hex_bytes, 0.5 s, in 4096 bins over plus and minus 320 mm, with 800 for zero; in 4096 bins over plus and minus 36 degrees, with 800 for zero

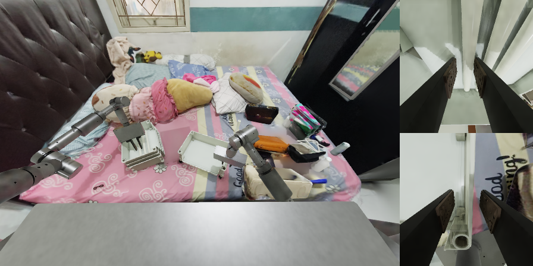R 155 666 351, 9 97 23, 92 1 -39, 36. L -397 691 477, 22 90 -36, 92 -7 39, 24. Base. Head 0 49. Camera 774, 0 75 66, 100 0 0

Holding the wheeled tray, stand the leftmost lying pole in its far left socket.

800802801800800800C598028018027FC8057F8EC4800800800800800
